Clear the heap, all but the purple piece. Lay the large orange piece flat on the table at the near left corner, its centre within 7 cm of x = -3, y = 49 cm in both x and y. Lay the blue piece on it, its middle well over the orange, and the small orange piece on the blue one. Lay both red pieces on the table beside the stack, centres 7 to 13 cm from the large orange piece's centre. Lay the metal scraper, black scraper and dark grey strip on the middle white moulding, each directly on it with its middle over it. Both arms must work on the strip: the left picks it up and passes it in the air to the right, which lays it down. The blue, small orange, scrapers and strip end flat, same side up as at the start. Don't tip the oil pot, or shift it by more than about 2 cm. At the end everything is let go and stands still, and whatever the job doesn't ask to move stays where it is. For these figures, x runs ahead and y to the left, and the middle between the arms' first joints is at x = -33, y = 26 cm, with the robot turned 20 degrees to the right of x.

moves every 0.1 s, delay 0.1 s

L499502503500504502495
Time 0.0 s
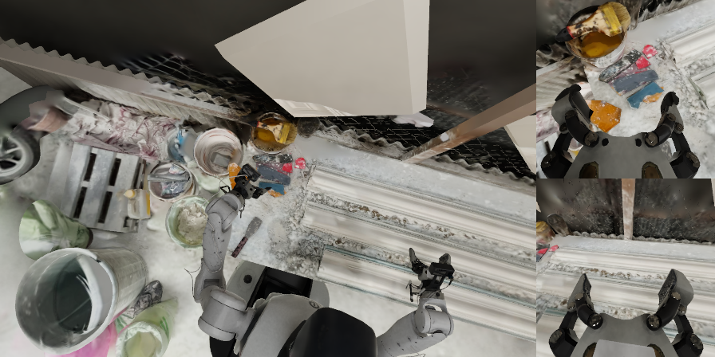C581 R644801234514528595599500485121e588826129 L489826306552558562576501435120e441819196

L498505506500507503495
L493511514499515507484
L491516519498523511487
L486518527498526514477
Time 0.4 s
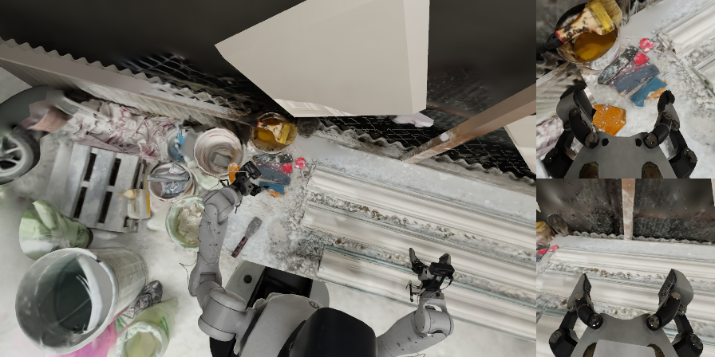C581 R644801234514528595599500485120e588826129 L488830309559562552563505422108e436816204

L487520528498528514483
L485521530501529514473e455432562
L486520530503529514481e446395568
L475528526504529518477e469384570
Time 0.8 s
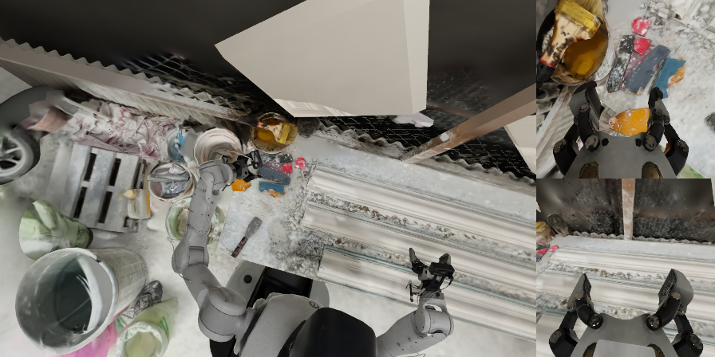C581 R644801234514528595599500485120e588826129 L488836319564571528526514405077e426800226

L467532527504531519485e503391571
L455527526504526518487e516409559
L443521527504521517493e521425548
L438511525504514515500e516441533
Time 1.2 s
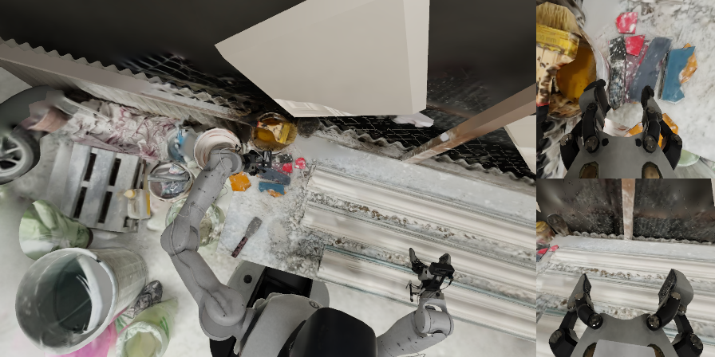C581 R644801234514528595599500485120e588826129 L494844322563576513498519402055e423778243

L443502522503508512500e510458521
L458496517502503508500e505475510
L482497508501499504500
hold
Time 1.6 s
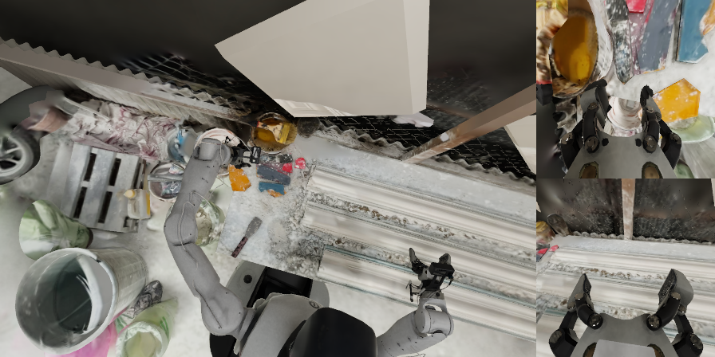C581 R644801234514528595599500485120e588826129 L479845329555583510487521403053e427766250

hold
hold
hold
L504506501
L509513502
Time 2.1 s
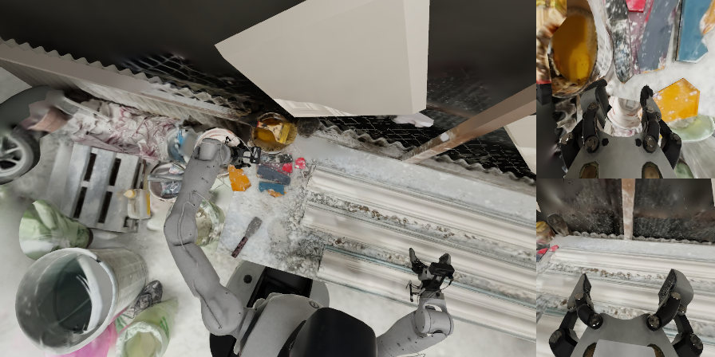C581 R644801234514528595599500485120e588826129 L479846329555583510487521403053e427766250

L515521502
L517525502
L513520501
L507512500
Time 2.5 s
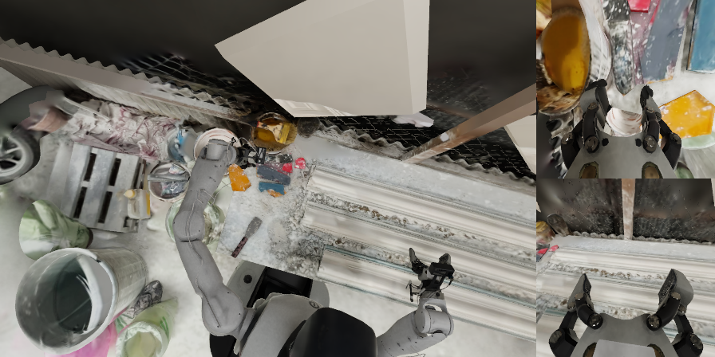C581 R644801234514528595599500485120e588826129 L485853330555583510487521403053e433769252

L502505501e506495504
L501503500e504493504
L499501501500501501460
L501500501500500500460
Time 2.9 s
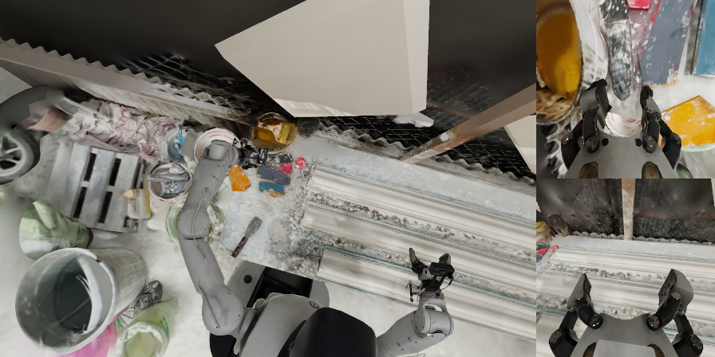C581 R644801234514528595599500485120e588826129 L486855330555583510487520403046e435769253

L501497500500500500461
L502493499500500500462
L505482498500500500462
L509472498e488480499
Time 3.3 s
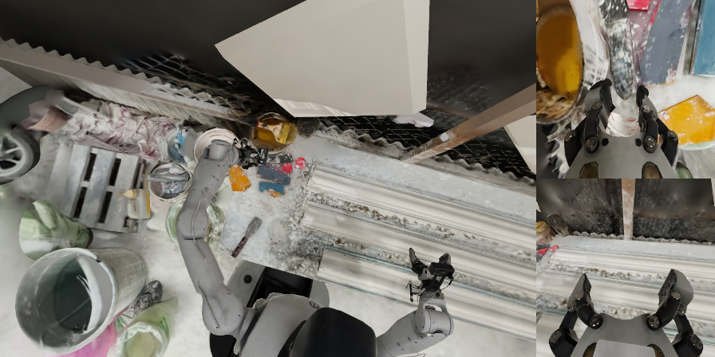C581 R644801234514528595599500485120e588826129 L486854329554584510487520403039e434768253

L510474498e491480500
L506482498
L503490500
L502495501
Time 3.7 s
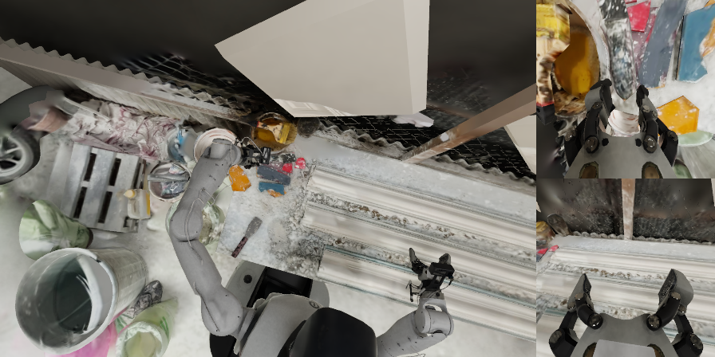C581 R644801234514528595599500485120e588826129 L489846328554583510487520403039e431762253

L501497501
L501497501
L501498502
L500498501
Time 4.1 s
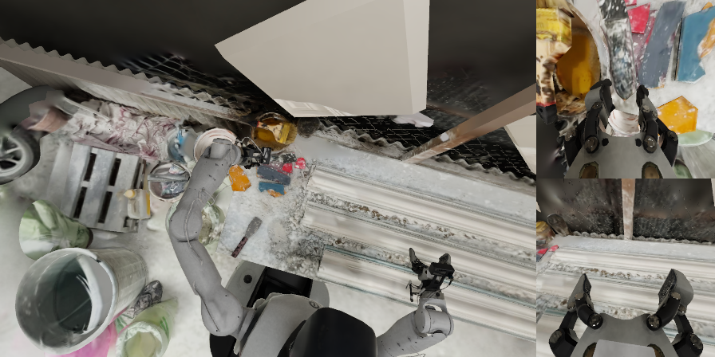C581 R644801234514528595599500485120e588826129 L489845328554583510486520403039e431762253

hold
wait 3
L506500496
L511500492500501500490
L526499480500504499490
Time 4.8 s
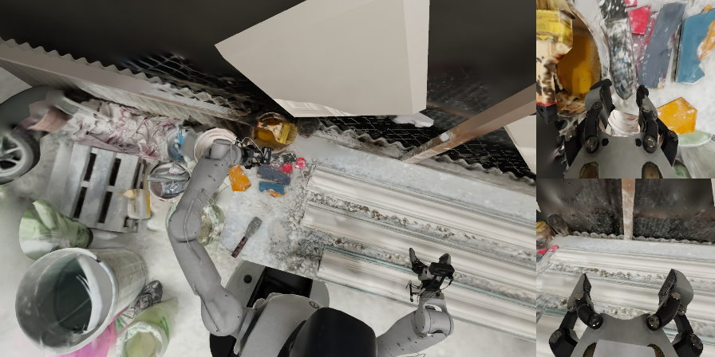C581 R644801234514528595599500485120e588826129 L490845327554583510487520403039e430761252

L535499471501505500490
L547499460500506500490
L553498456500507500490
L555498453500508499490
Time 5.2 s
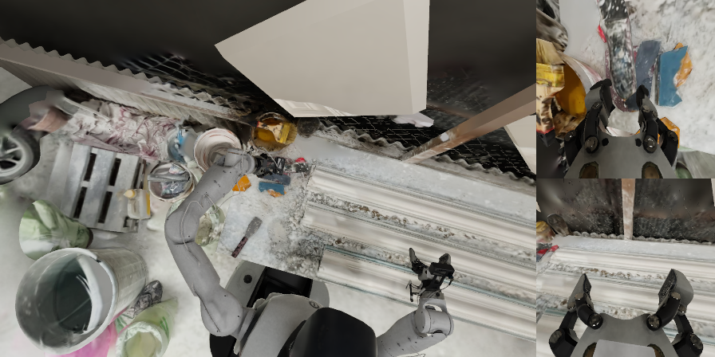C581 R644801234514528595599500485120e588826129 L505845316555583508482522404039e428760252

L555499453500507499490
L555499453500507500490
L555499453500508500490
L555498454500508500490
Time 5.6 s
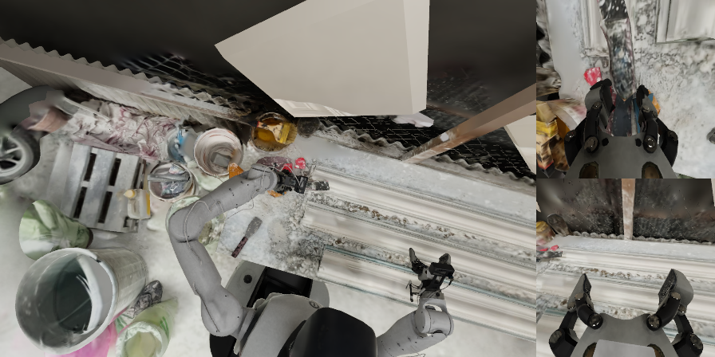C581 R644801234514528595599500485120e588826129 L527844298556583504474522406039e432761253

L555498453500507500490
L555498453500507499490
L555499453500508499490e532516507
L554500453500508500490e535519506
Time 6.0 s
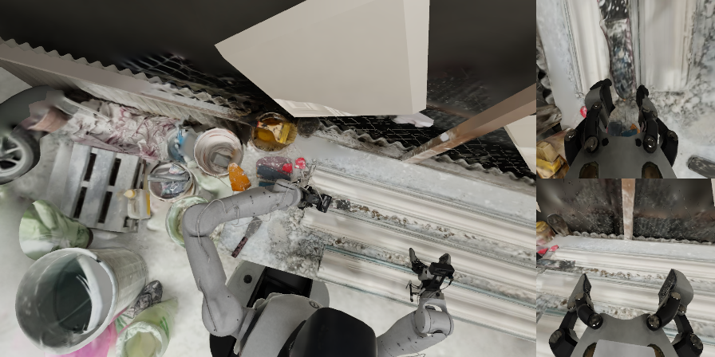C581 R644801234514528595599500485120e588826129 L549843281556583500466523409039e443764257

L555499452499507499490
L551502455499507499490
L548505459500507500490
L532514472500504501490
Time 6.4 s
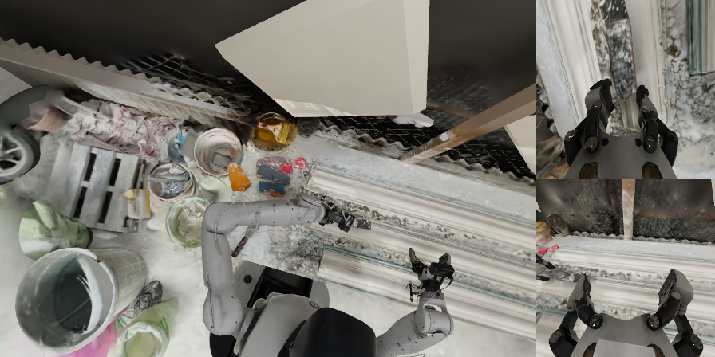C581 R644801234514528595599500485120e588826129 L570843263557582495458523412039e457770259

L517522482e518519494
L504522494e506517495
L502514495
L501506498
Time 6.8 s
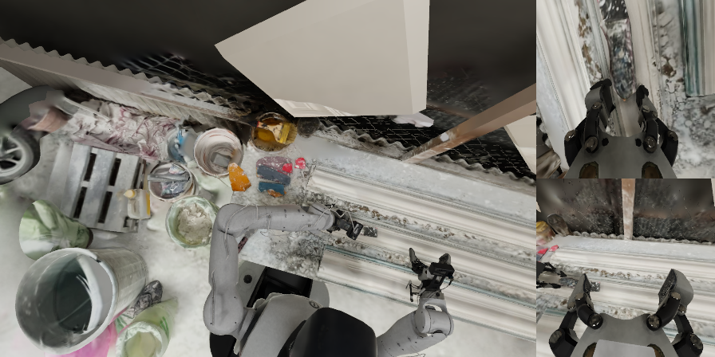C581 R644801234514528595599500485120e588826129 L577849257556583494456523413039e465775258

L500503498
L500502497500501500516
L500502497500501500516
L500503497500501500513
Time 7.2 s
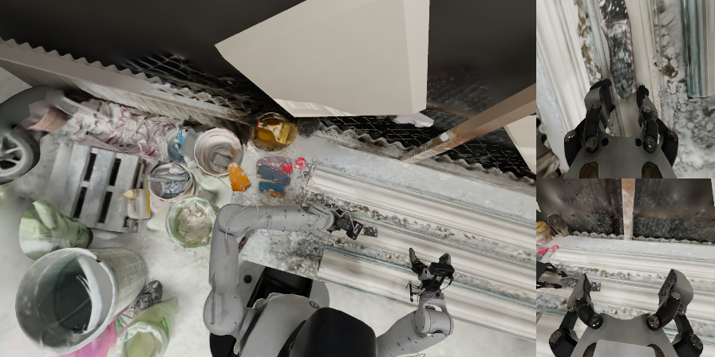C581 R644801234514528595599500485120e588826129 L577850257556583494456523413046e466775257

L499503498
L499502498
hold
hold
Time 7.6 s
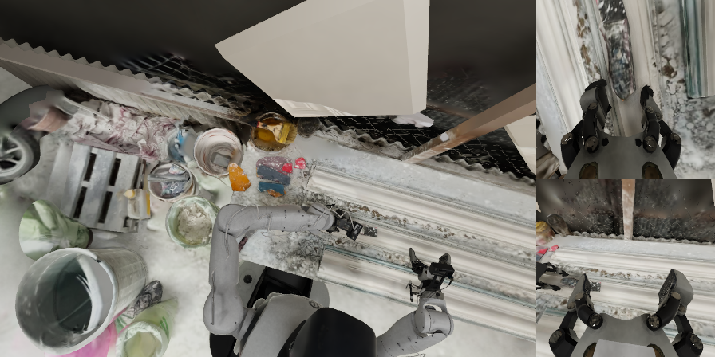C581 R644801234514528595599500485120e588826129 L577850257556583493455523414053e465775257

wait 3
L500493500
L500485500500499500500
L484480499500490505500
L468480496499482509500
L451488490498478512500
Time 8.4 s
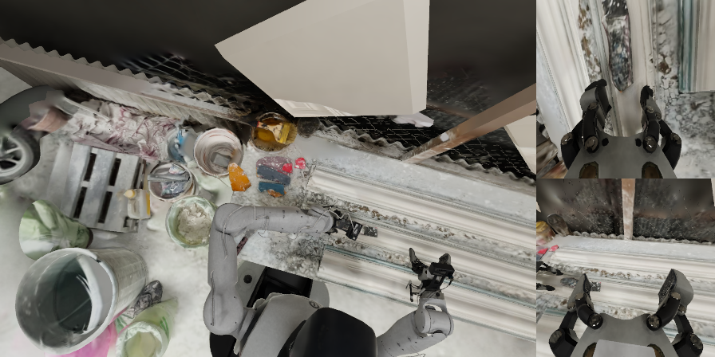C581 R644801234514528595599500485120e588826129 L572846256551586498463520409053e462774258

L440495488498474513500
L435500485497475513500e467506493
L434501483497476513500e469507492
L434502484497475513500
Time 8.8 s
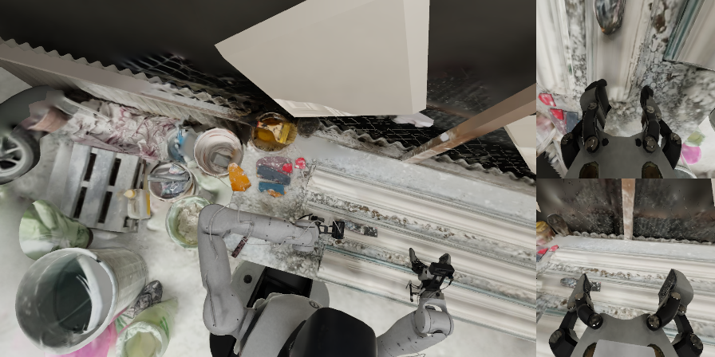C581 R644801234514528595599500485120e588826129 L546845252531594512496513401053e450773257

L434502485497476513500
L433503485494475513495
L433503484491475512495
L433503485489475510495e460483487
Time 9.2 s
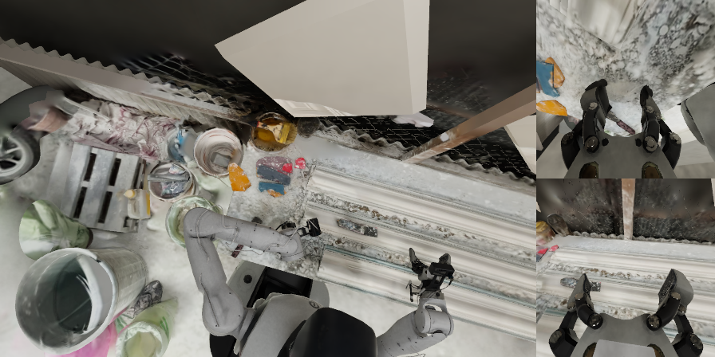C581 R644801234514528595599500485120e588826129 L518846246507599512531509405051e437771253

L433503486488474510500e456480482
L431502489489473510500
L432502487488473510500
L439502488489476509500
